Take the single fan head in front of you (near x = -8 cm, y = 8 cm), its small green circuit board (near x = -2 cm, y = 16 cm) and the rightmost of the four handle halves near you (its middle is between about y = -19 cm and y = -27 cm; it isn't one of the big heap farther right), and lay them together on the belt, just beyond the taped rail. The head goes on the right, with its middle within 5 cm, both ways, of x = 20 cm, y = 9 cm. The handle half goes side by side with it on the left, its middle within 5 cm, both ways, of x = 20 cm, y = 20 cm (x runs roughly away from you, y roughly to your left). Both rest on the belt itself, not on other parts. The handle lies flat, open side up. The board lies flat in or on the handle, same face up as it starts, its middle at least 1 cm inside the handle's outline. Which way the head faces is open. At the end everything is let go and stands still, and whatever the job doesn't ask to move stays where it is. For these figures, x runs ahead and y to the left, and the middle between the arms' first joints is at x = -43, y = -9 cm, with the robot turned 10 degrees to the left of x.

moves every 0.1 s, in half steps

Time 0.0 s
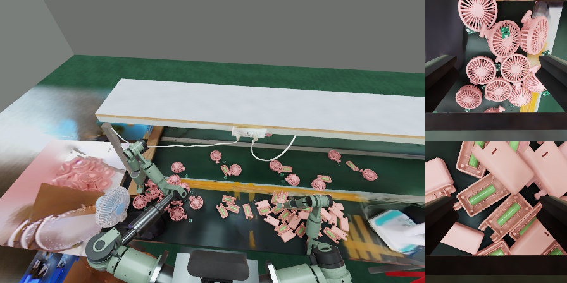C550 R627798356501597525600501491077e642779293 L403764376498600500508500600077e448737354

Re528490498
Re558478497 L494504499
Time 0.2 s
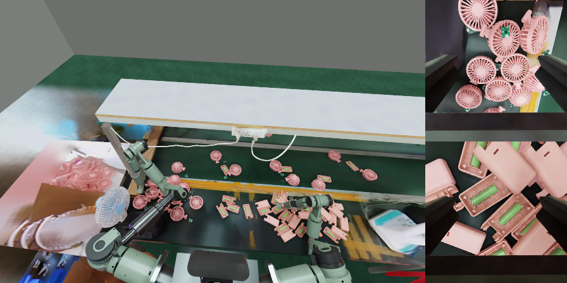C550 R627798356501597526600502490077e645778293 L403764376498600500508500600076e449737354

R506498501e568472496 L494504499
R506498501e566468499
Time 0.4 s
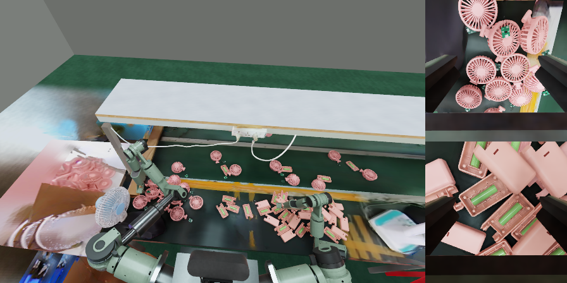C550 R627798356501597526600502490077e650776292 L403764376498600500508500600076e449737354

R506498503e564466499
R504498504e562462501
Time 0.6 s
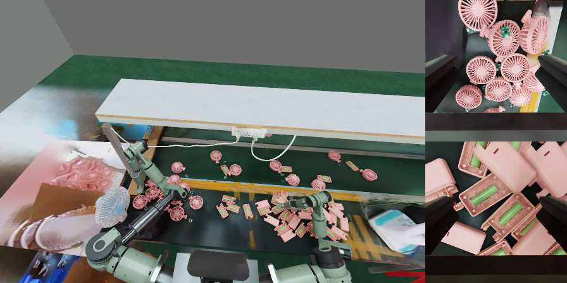C550 R627798356501597526600502490077e657772292 L403764376498600500508500600076e449737354

R506500500e572454500
R504500498e576448500
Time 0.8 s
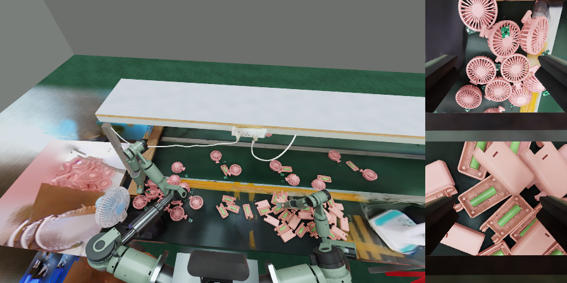C550 R627798356501596526600501491077e662769292 L403764376498600500508500600076e449737354

R504502496e578442502
R503504494e578436500
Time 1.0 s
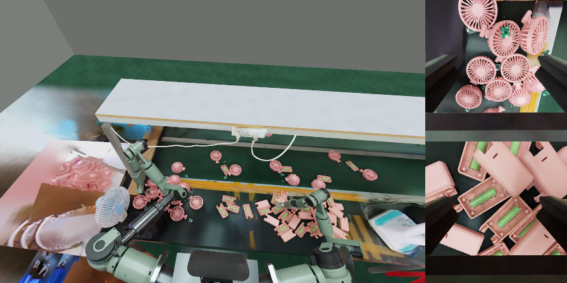C550 R627797357501596526600501492077e668765293 L403764376498600500508500600076e448737354

R501504492e577432504
R501504492e575428504
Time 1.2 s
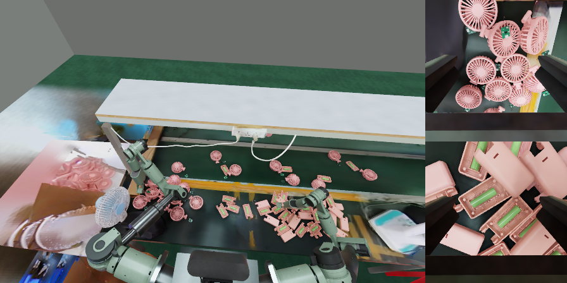C550 R627797357501596527600501492077e673760293 L403764376498600500508500600076e448737354

R503504492e571426506
R503504492e569422506
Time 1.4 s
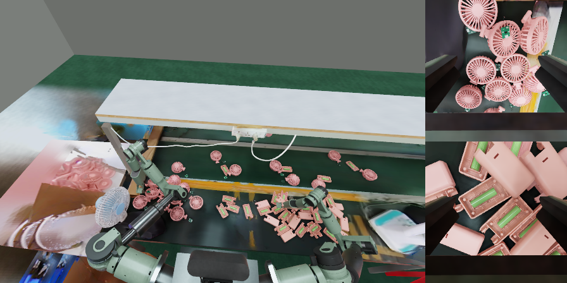C550 R627797357501596527600501493077e678755294 L403764376498600500508500600076e448737354

R503504492e565418509
R505504492e561416509
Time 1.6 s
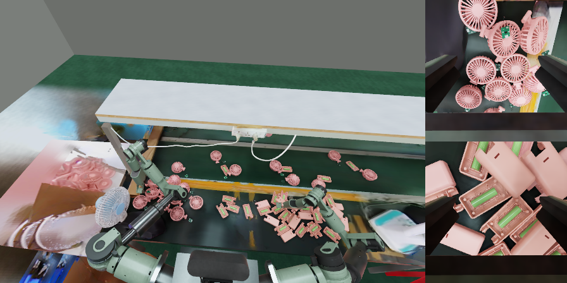C550 R627797357501596526600501493077e682750295 L403764376498600500508500600076e448737354

R505504492
R505504492
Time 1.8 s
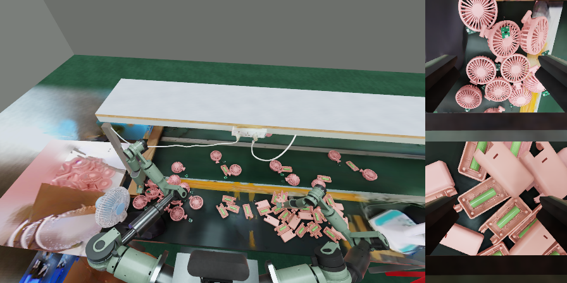C550 R627798357501597526600501493077e685746295 L403764376498600500508500600076e448737354

R503504494
R502502496
